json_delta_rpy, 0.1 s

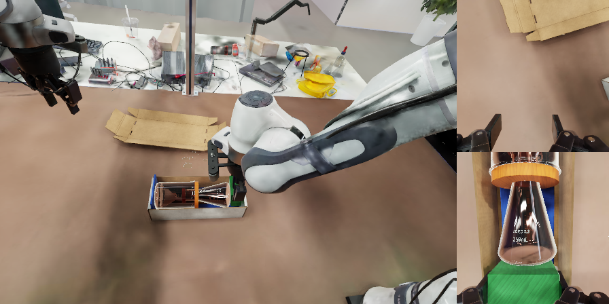R 362 -135 96, -2 -3 -100, 100 -2 -1, 73. L 515 341 281, 0 0 -100, -41 -91 0, 64. Camera 3 2 717, 63 -16 -76, -9 -99 13

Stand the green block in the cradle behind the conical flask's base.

{"right": {"position": {"x": 0.1, "y": -0.1, "z": -2.6}, "rotation": {"roll": 0.0, "pitch": 0.0, "yaw": 0.2}, "grip": 0.38}, "left": {"grip": 0.74}}
